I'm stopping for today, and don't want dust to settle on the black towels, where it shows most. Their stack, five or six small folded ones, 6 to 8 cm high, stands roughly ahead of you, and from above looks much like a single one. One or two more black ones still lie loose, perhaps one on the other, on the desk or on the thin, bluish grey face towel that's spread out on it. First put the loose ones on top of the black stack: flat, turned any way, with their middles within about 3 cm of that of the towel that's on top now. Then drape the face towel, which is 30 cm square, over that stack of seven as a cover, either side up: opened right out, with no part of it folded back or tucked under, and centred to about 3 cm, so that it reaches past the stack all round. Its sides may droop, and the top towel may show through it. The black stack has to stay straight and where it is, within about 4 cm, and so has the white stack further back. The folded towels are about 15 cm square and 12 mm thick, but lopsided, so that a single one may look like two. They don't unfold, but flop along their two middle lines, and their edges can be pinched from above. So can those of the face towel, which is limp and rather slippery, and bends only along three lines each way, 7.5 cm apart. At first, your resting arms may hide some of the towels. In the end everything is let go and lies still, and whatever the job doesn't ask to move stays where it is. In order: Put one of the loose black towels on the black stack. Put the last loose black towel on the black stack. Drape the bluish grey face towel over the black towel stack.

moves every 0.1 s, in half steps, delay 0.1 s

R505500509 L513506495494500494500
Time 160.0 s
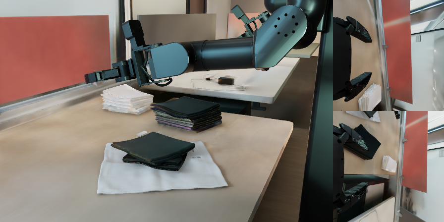C516 R542553596424558527533499594106e666481554 L443553518422527556559501581105e565512438

R509500518 L527512490492500489500
R521502539e515484544 L556520481483502477485e505478443
R528502553e519480556 L579532474475504466485e502472431
R532502564 L593532475469506464475
R533502566 L595532474470504461482
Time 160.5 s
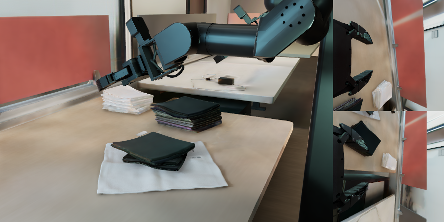C516 R547553605423558527533500594106e668478560 L458561512432555549560502580088e566509431

R535502570 L595532474472504461478
R537502569e511482533 L591528471470504461485
R537500569e510482536 L590528472470504461479e476514522
R536502567 L584526475471504463485e472520537
R529502559 L583528473471504463478
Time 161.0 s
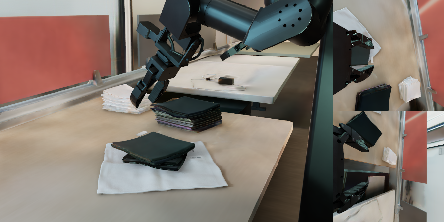C516 R555553622423558527533500594106e670475566 L485572503462588530564501577058e562510432

R525500550 L583528476473502462484
R516498534 L569550468473502467484
R511500524 L567568464473502467491e438498490
R504500512 L543576475481502478495e447488474
R500498504 L510570490494500494500
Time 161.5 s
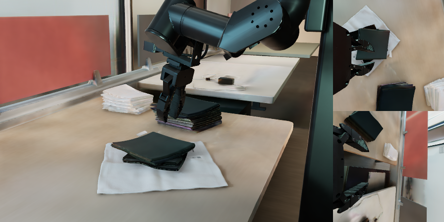C516 R559553629424559527533499594106e670475568 L500584499485598514564499576037e551511432

L503546496
L505528497
L502514499e478490485
L499504498e481490485
hold
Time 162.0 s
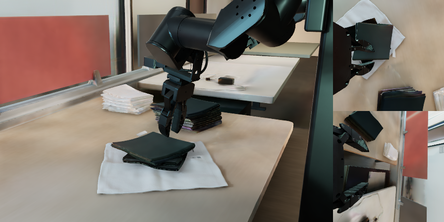C516 R559553629424559527533499594106e670475568 L500591498484598514565499576037e546508428

hold
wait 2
L498504505
L497508511
L498506513500498500500
L499508512
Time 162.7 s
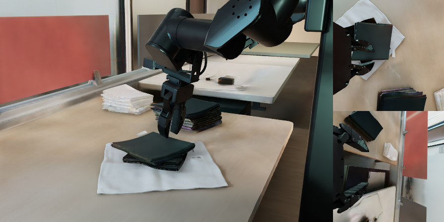C516 R559553629424559527533499594106e670474568 L500592499484598514564500577037e544508428

L499510512500496500500e482496496
L498508510e478494493
L498510501
L500514500
L499512498
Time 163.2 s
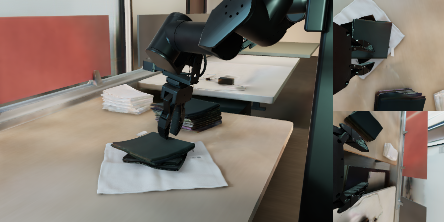C516 R559553629424559527533499594106e670474568 L500595501484598513563499578037e542508428

L500512500
L500514500
L501514497
L500500500
L500500500
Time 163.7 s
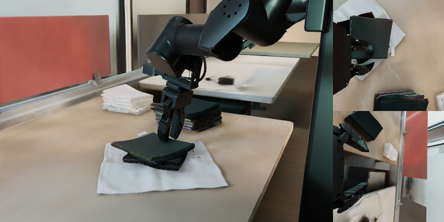C516 R559553629424559527533499594106e670475568 L500597501484598513563500578037e541508428

hold
hold
L500502500500500500463
L500502500500500500463
L504502503502500499475
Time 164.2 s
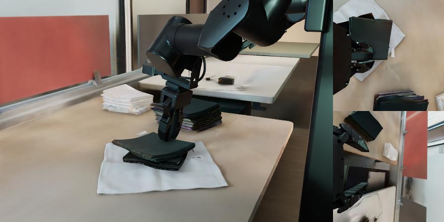C516 R559553629424559527533499594106e670475568 L499597502484598514563499578009e541508429

L501502497500500500492
L503502496500500500492
L503502496500500500492
L503502496
hold
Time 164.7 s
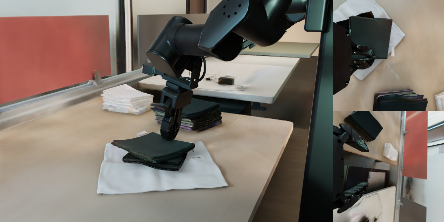C516 R559553629424559527533499594106e670475568 L499597501484598514563499578009e541508428

hold
hold
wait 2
L500484504
L500466509
L497428524
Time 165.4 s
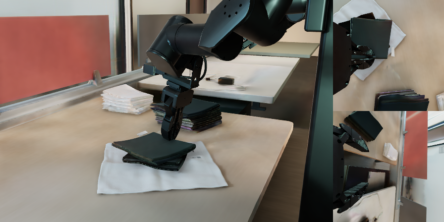C516 R559553629424559527533499594106e670475568 L500594501484598513563500577009e541508429

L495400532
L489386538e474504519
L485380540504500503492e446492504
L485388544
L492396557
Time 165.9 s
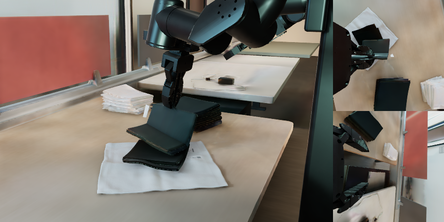C516 R559553629424559527533499594106e670475568 L500567509485598513563499578003e532506432

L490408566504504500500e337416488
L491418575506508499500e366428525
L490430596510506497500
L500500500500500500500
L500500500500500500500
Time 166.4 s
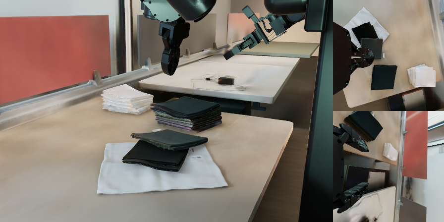C516 R559553629424559527533499594106e670475568 L499552523487598518564494577000e507494433

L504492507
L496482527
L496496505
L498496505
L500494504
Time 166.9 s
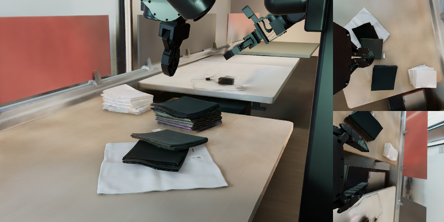C516 R559553629424559527533499594106e670475568 L500552524489598517564494577000e506494433

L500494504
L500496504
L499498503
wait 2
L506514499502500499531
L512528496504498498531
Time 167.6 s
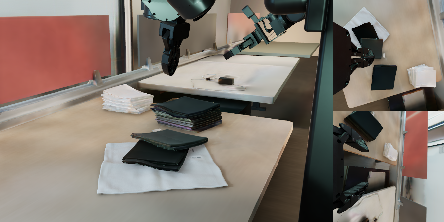C516 R559553629424559527533499594106e670475568 L500552525489598519564493576006e507494432

L525566484506498494524e515492465
L535592481510496490508e526494455
L542608473508496489500
L545612474509496488500
L536608478505496493500
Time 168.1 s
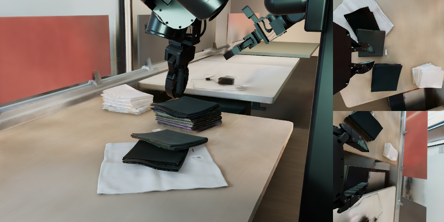C516 R559553629424559527533499594106e670475568 L507573523495595530561480576030e513495426

L527602483500498496500
L521582498
L512568498
L506546499
L507530496
